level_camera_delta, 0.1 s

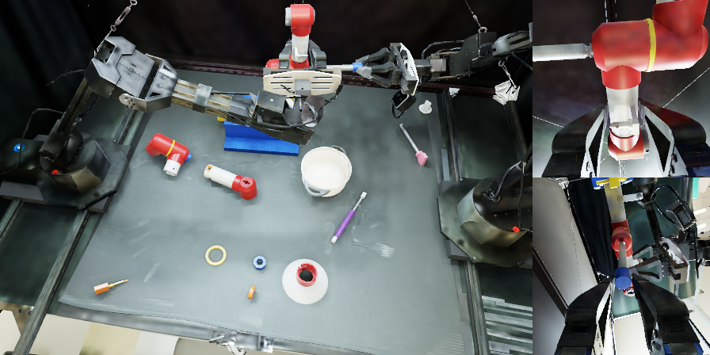R 203 571 656, -100 2 -2, 1 -16 -99, 19. L 63 505 649, 0 -1 100, -100 0 0, 33. Camera 777, -1 84 54, 100 2 0

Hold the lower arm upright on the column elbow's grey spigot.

R491499501491499500481 L500500500500500500467
